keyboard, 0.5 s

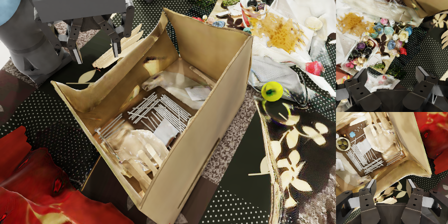R -124 315 279, -8 100 -5, -95 -9 -29, 54. L 173 285 658, 1 100 -3, -99 0 -12, 85. Camera 615, 0 89 45, 100 0 0

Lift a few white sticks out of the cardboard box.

R> d65 f103 w3 k2 q15 j5 x12
